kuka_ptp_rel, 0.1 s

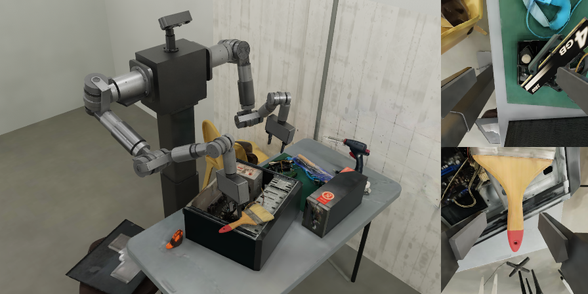R joints 161 -96 -102 -50 6 109 -68, 632 -190 238, 21 -3 -98, 97 -14 21, 51. L joints -102 -91 111 -123 -11 141 -120, 342 377 138, -13 -2 -99, 99 3 -13, 79. Camera 1502 -1046 1374, -61 55 -56, 67 74 0

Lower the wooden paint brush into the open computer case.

R: PTP_REL {A1 -1.37, A2 0.99, A3 1.65, A4 0.01, A5 1.39, A6 -1.61, A7 -0.72}
R: GRIP(50.8)
L: GRIP(80.0)
